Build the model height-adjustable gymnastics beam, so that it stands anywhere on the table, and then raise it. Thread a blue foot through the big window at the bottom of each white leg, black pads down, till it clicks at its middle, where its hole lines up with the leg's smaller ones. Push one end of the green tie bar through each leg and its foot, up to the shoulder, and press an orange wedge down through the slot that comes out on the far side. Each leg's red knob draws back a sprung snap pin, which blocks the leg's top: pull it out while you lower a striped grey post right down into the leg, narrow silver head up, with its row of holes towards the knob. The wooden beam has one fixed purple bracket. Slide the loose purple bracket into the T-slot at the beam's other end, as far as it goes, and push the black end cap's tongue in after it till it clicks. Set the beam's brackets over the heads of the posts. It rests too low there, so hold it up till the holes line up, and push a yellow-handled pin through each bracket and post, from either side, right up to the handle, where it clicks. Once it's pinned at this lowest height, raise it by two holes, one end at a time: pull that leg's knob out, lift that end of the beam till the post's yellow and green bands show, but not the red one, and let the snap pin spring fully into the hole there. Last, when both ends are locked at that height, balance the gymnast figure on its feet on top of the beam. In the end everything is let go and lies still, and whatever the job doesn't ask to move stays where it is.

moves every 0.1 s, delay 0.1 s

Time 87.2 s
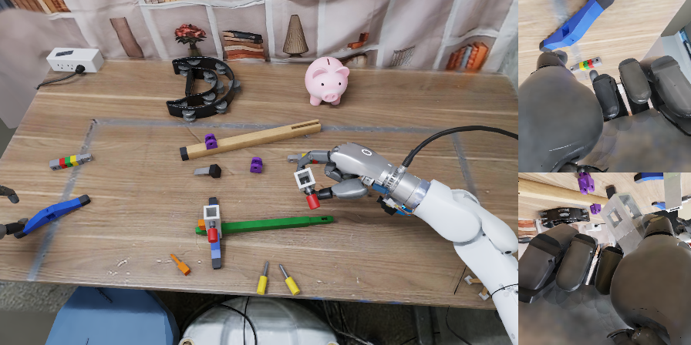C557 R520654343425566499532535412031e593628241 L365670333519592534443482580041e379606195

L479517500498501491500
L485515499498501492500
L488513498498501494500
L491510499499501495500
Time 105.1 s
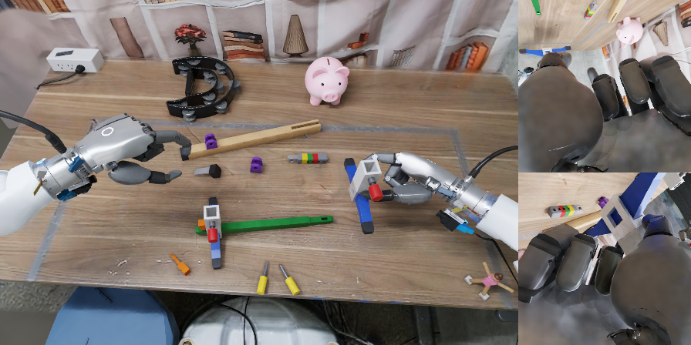C557 R548652340414550491510500401031e606618229 L459634342564576513535456583031e375608235

L532513490491489508500
L528510492494493505500
L528511494496495504500
L530517497495493505500
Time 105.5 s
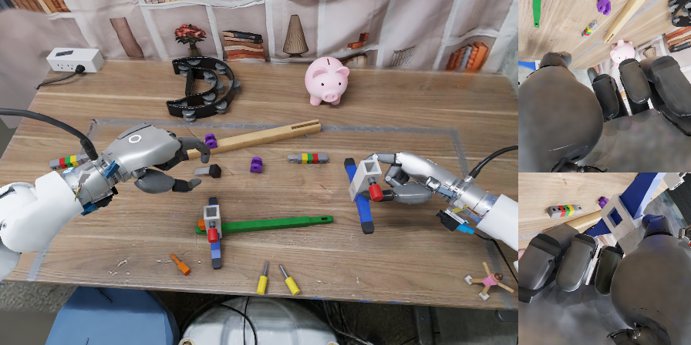C557 R549652340414550491510500401031e606618229 L468638340553584514526469591031e374607230

L536518495494493504500
L527510495496496502500
L526511496497497502500
L527518499496495503500
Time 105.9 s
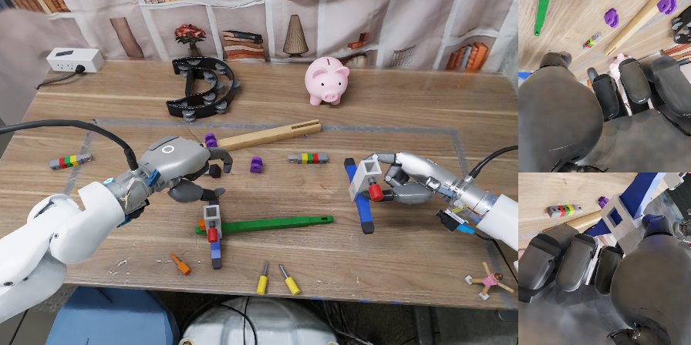C557 R548652340414550491510500401031e606618229 L478645338545588513519476595031e378613233

L535521495494495503500
L526513496496497502500
L527513496497497501500
L526520500496494503500
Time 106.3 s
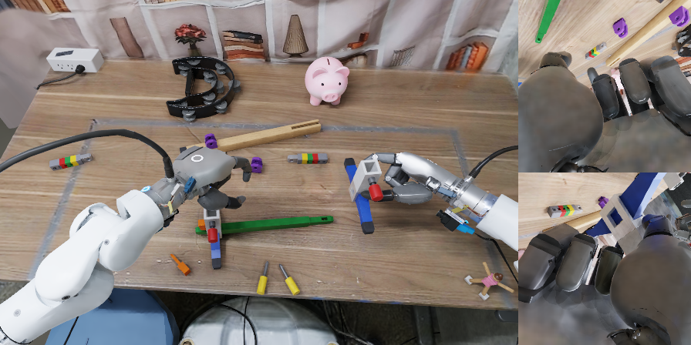C557 R548652340414550491510500401031e606618229 L488652338540591511513482598031e386622239

L534525496494495503500
L525517497496497502500
L523518497496497502500
L523523500496494504500
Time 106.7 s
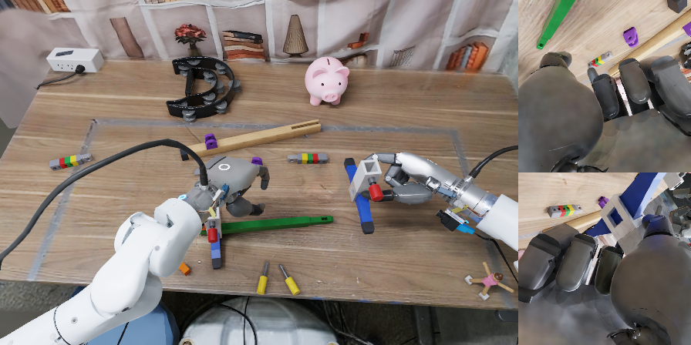C557 R548652340414550491510500401031e606618229 L497659337535593509507488599031e397630244

L530527497495494504500
L523519496496497502500
L519519497496497502500
L514519501497495504500
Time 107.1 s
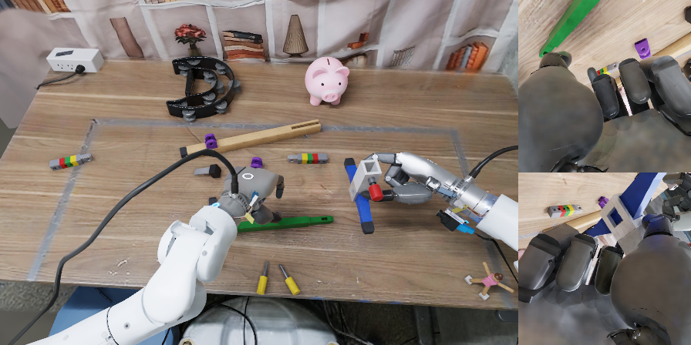C557 R548652340414550491510500401031e606618229 L506668337530595507499493600031e409636248

L517519498496497503500
L513516498497497502500
L509513500498497502500
L509511499498498502500
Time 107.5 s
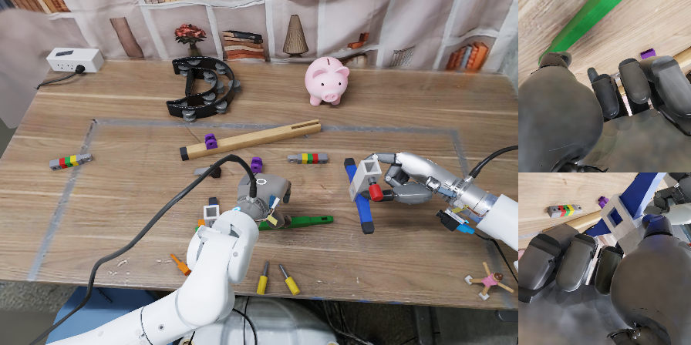C557 R548652340414550491510500401031e606618229 L511674336525597504494497600031e417639250

L507508500
L505505500
L503505501499499501500
L504505501499498501500
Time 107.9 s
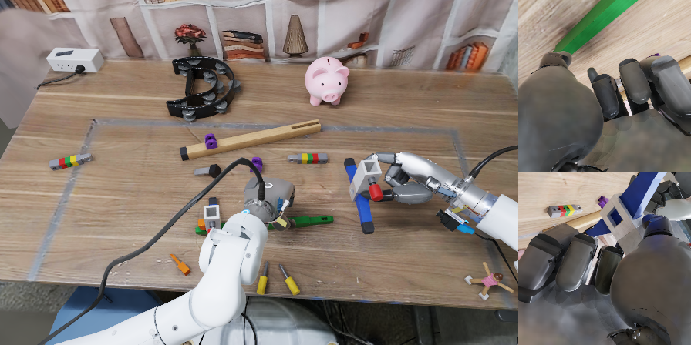C557 R548652340414550491510500401031e606618229 L513677336524597503493499600031e421639250

L505505500499498501500
L505506499
L503504500
L502501501
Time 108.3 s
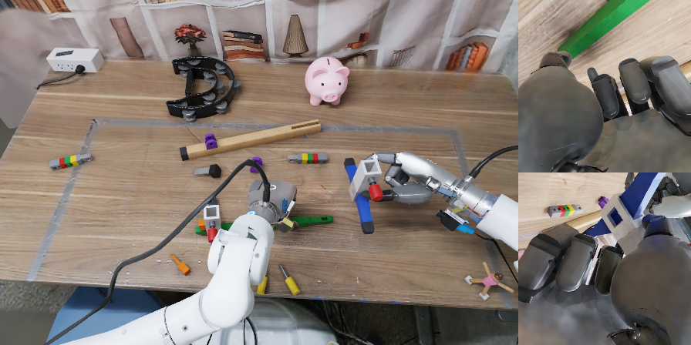C557 R548652340414550491510500401031e606618229 L514679336522597502491500600031e423640251

hold
hold
Re500500500
Re500500500
Re500500500
Re500500500
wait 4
L502512501499499501500
L504521502
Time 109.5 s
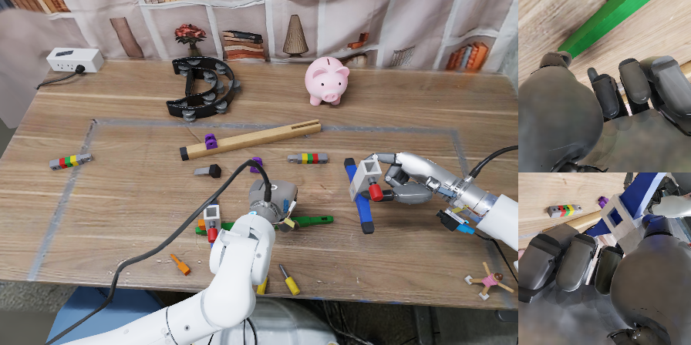C557 R548652340414550491510500401031e606618229 L515680337522597502490500600031e424640251

L504523500
L503519498
L502515499
L501509499
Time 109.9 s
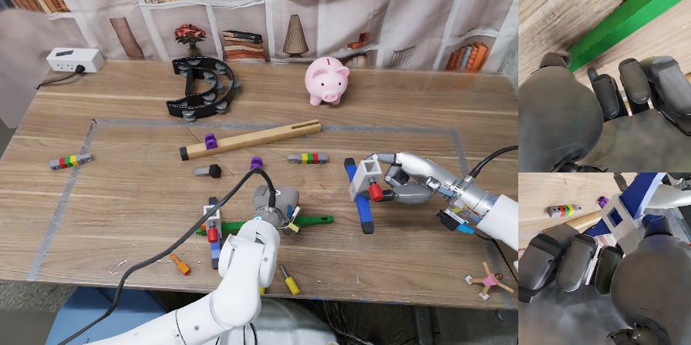C557 R548652340414550491510500401031e606618229 L516687337522598502490500599031e427641250

L500508500
L501508500
L501507499
L500503499500499500488
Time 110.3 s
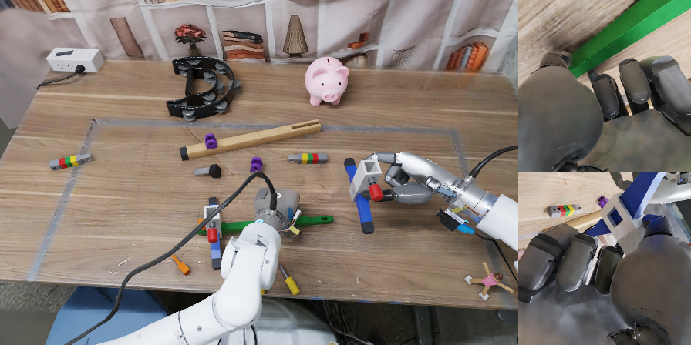C557 R548652340414550491510500401031e606618229 L517690337522598502490500599031e428641249

L500501500500499500488
hold
hold
hold
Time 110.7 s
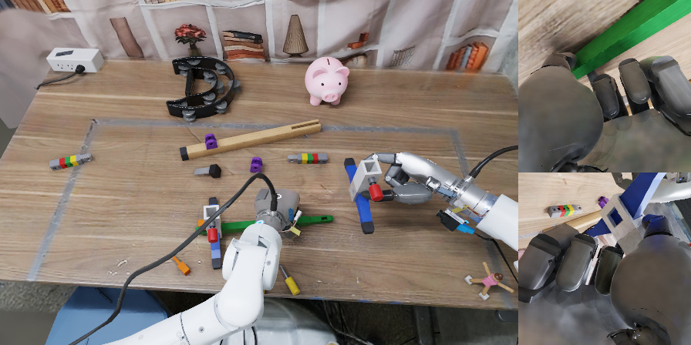C557 R548652340414550491510500401031e606618229 L517691337522598502489500599021e428641248

hold
L500501499500500500480
L500500499500500500480
L500500499500500500487
L500500499499500500487
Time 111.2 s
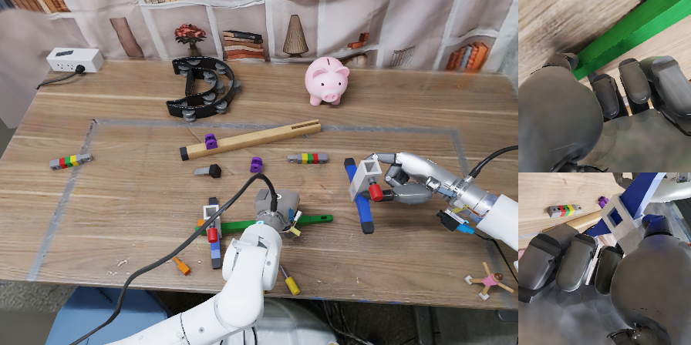C557 R548652340414550491510500401031e606618229 L517691337521598502489500599016e428641248

L500500500499500500487
L499497500500500498490
L499494500501500496490
L499491500501500496490
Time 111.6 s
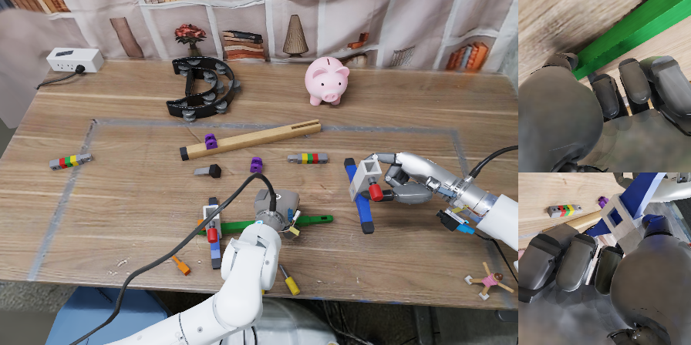C557 R548652340414550491510500401031e606618229 L517690337523597502489501599016e428641248

L499491501501500496490
L499493502501500497490
L499496502
L499497502
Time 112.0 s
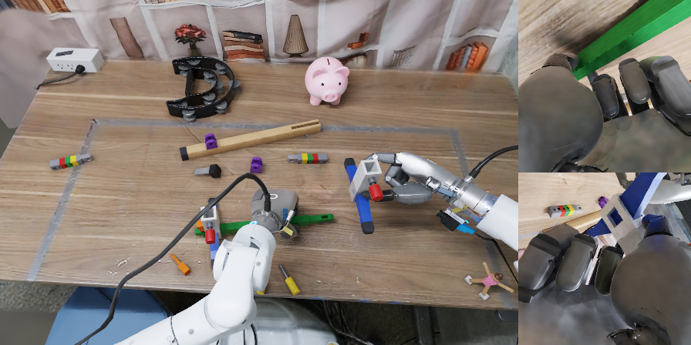C557 R548652340414550491510500401031e606618229 L517688336527596502489501599016e426642246

L499497502
L500498503
L500498503
L500498502
L500498502
L500498502
L500498502
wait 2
R500509494500502500490 L501499496500503500490
R501518488500504500490 L501499491500506500490
R501525484499505500490 L500499489500507500490
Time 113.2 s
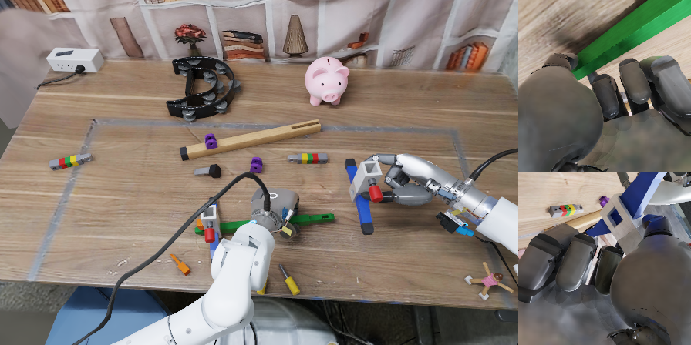C557 R549654339414550494508501400031e606619227 L517688336528596502492500600016e424641246

R500524484499505501490 L500500488500507499490
R500523484499505501490 L500500488500506499490
R500523485500505501490 L499501487500506500490
R500523485500505500490 L500502486499507500490
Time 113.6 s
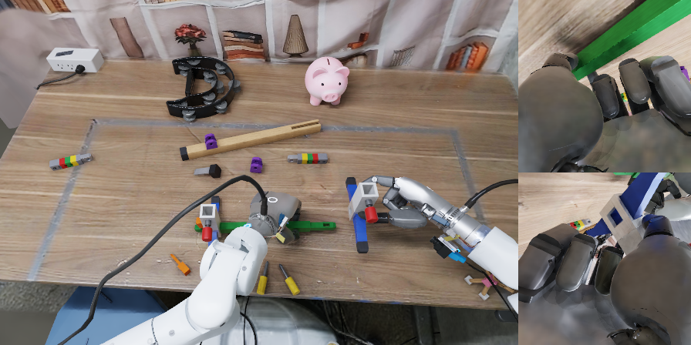C557 R549664333413550500501500400031e605620220 L517687332528596500501500600016e419641245

R501524485499505500490 L499502487499507500490
R501515490 L499501492500504500490
R500512492500502501490 L499501495
R502512493500503500490 L500501495499501500490
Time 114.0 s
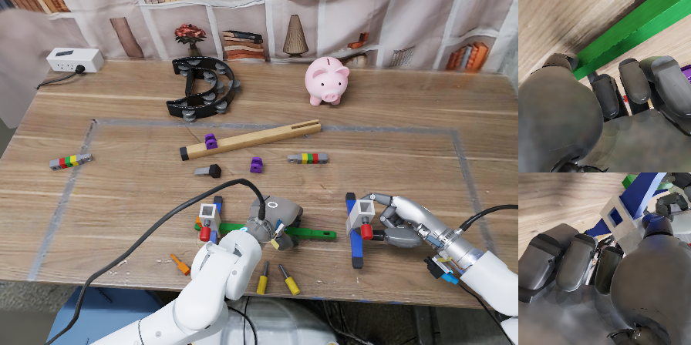C557 R549671328413549504495500400031e603622215 L517687328528596498509500600016e415640244

R501515491499503500490 L500502494499502500490
R501511494 L500502495
R500508496500502500490 L500502497
R501508496 L500502497
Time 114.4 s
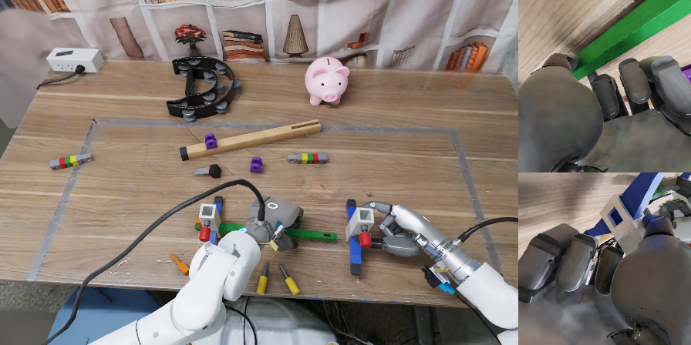C557 R549675326413549507492500400031e601623213 L517687328528596497510500599016e414639244

R500508494 L500502497
R500507496500501501490 L500502497
R500509496500502501490 L500502497
R500509495 L500502498
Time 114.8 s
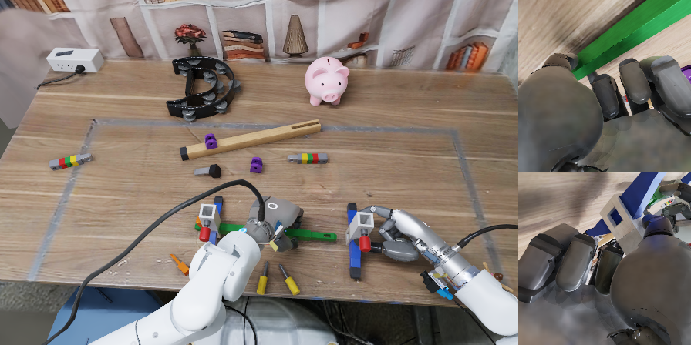C557 R549677324413549509490501400031e600624211 L517687327528596497510500599016e414639244

R500506496 L500501498
R500503498
R499502499
R499502499
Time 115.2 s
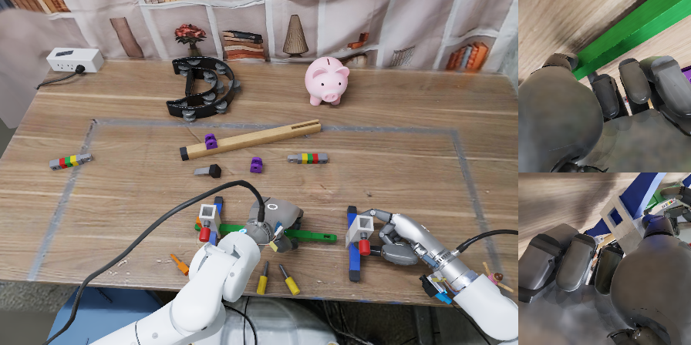C557 R549679323413549509490500401031e600625211 L517687327528596497510500599016e414639244

hold
hold
hold
R496501500499501499490
R493501500499501498490
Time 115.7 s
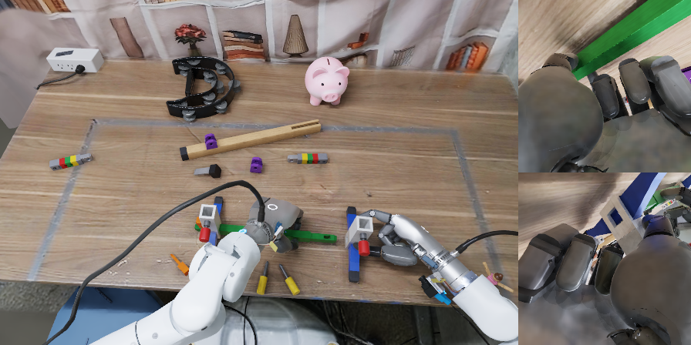C557 R549680323413549509489500401031e600625211 L517687327528596497510500599016e414639244

R492499500500499498490
R493498501501499498490
R493499502501500498490
R492499502500500498490
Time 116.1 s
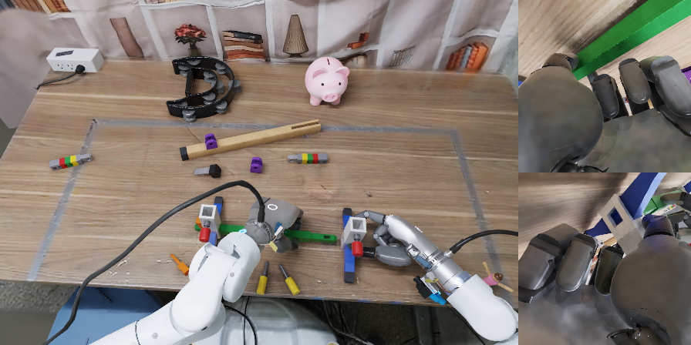C557 R546680323415552509489500401031e600625209 L517687327528596497510500599016e414639244

R495499501
R498498500
hold
hold
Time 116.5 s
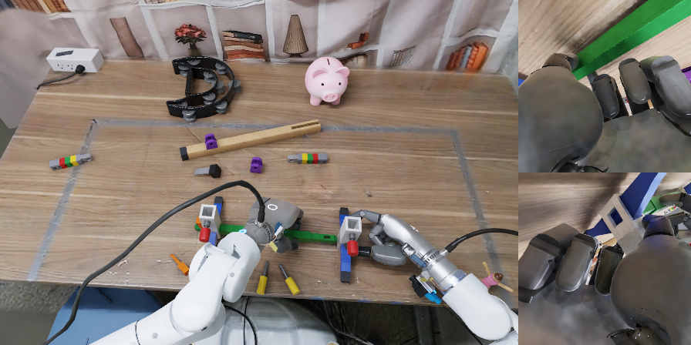C557 R545680324416553509489499401031e600624209 L517687327528596497510500599016e414639244

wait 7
R500499500
R501499500
hold
R497500501
R494500501
R493500501
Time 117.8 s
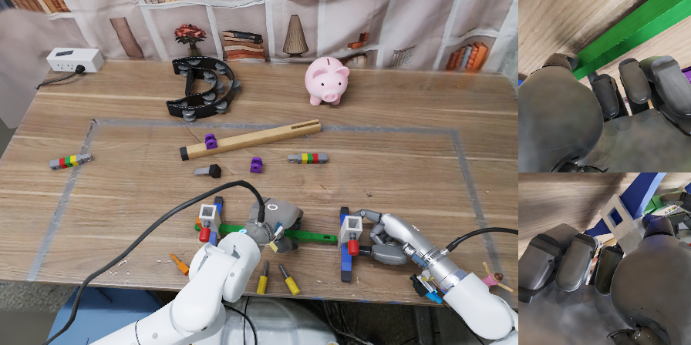C557 R545680324416553509489499401031e600624209 L517687327528596497510500599016e414639244

R492499501
R491499501
R491498501
R492499501
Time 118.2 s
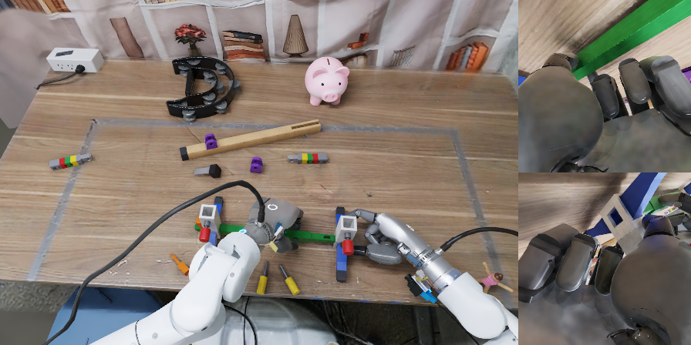C557 R542680324416553509489499401031e599625208 L517687327528596497510500599016e414639244

R492500501
R492499501
R491499501
R491499501
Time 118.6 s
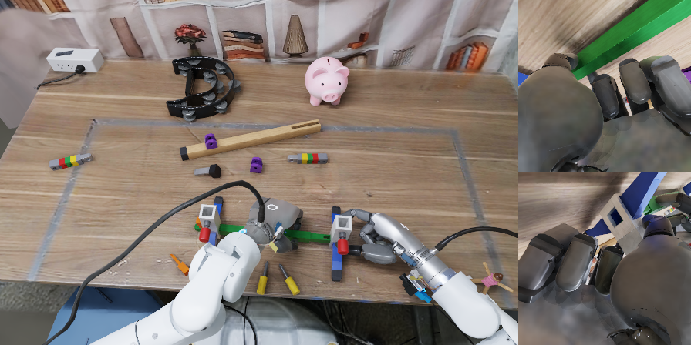C557 R539680324416553509489499401031e599625208 L517687327528596497510500599016e414639244

R492499501
R492499501
R491499501
R491499501
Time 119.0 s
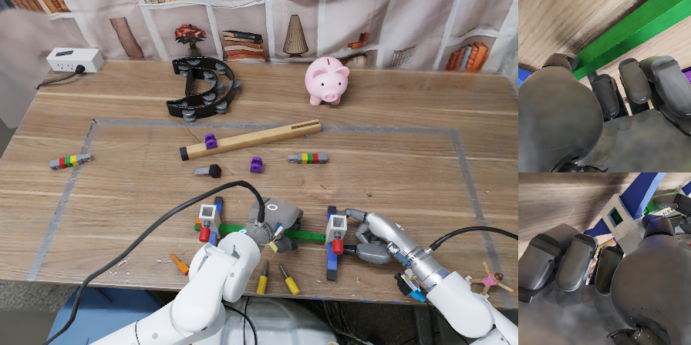C557 R537681324416553509489499401031e598626208 L517687327528596497510500599016e414639244

R492499502
R491499502
R492499501
R492499501
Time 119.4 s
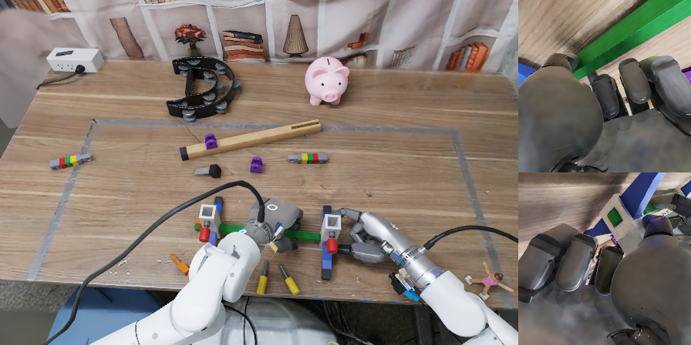C557 R534681325416553509489499401031e597627208 L517687327528596497510500599016e414639244

R491499501
R491499501
R491499501
R491499502
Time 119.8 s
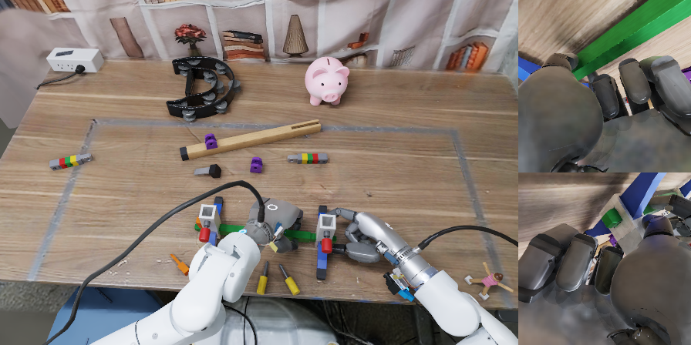C557 R531681325416553509489499401031e596628208 L517687327528596497510500599016e414639244

R492499501
R492499501
R491499501
R491499501
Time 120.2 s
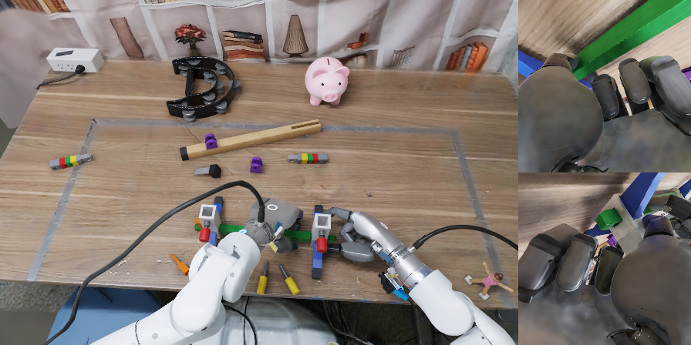C557 R529681325416553509489499401031e595628208 L516687327528596497510500599016e414639244

R494499501
R496499500
R496499500
R496499500
R496499500
R496499500
R496499500
R496499500
R498500499501500501490 L501501499500501501490
R499502499 L502502499
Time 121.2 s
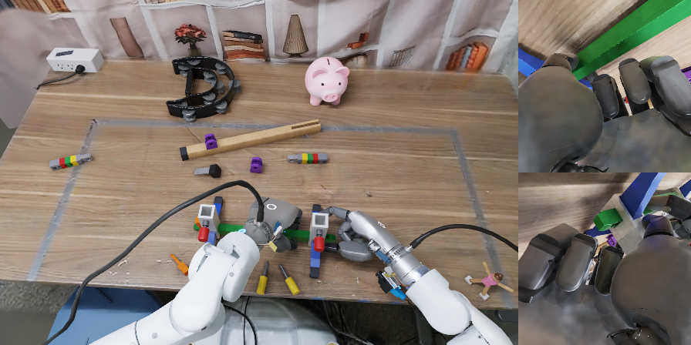C557 R528681326416553510489500401031e595629208 L516687327528596497510500600016e414639244

R500503499501500502490 L502504499500500502490
R501504500500500503490 L501504500
R500502500500499502517 L501503500500500501518
R499501500500499500517 L500501500500500501518
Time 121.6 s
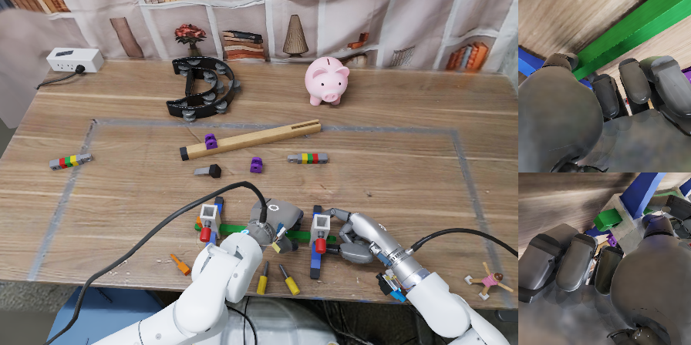C557 R529682325415551510488500401031e594629209 L517688327526596497510500599016e415639244

R498500500500500500514 L500501500500500501512
R499500500 L498502501
L497502501
R500502499 L497502501
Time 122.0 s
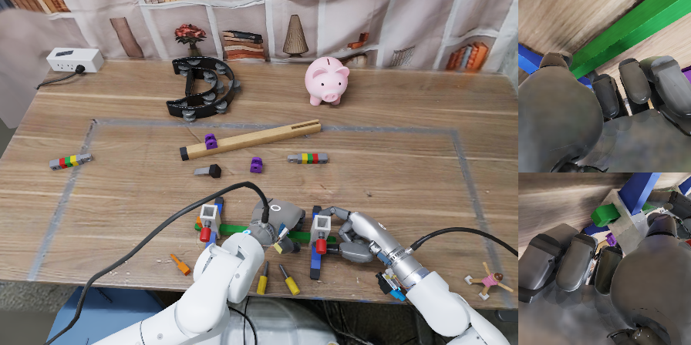C557 R529681326414551510489501401041e594630209 L517688327526597497511500599028e415640244

R500502499 L498501501
R501501499 L498500500
R502500499 L498498500
R515492499 L495483500
R527484498 L492469501
